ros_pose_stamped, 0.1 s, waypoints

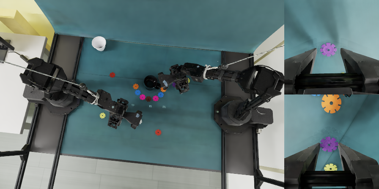R 134 -147 39, -3 6 -100, 89 45 0, 31. L -75 140 25, -1 -1 -100, -96 29 1, 42. Camera -217 17 1048, 26 2 -97, 11 -99 1
right_pose: {position: {x: 0.1336, y: -0.1467, z: 0.0386}, orientation: {x: -0.524, y: -0.851, z: -0.016, w: 0.028}}
right_gripper: {position: 0.0308}
left_pose: {position: {x: -0.0755, y: 0.1402, z: 0.0246}, orientation: {x: 0.594, y: -0.804, z: 0.001, w: 0.009}}
left_gripper: {position: 0.0422}

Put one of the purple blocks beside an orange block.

right_pose: {position: {x: 0.1401, y: -0.1032, z: 0.0414}, orientation: {x: -0.382, y: -0.922, z: -0.021, w: 0.047}}
right_gripper: {position: 0.0264}
left_pose: {position: {x: -0.0718, y: 0.1462, z: 0.0203}, orientation: {x: 0.594, y: -0.805, z: 0.001, w: 0.005}}
left_gripper: {position: 0.0420}
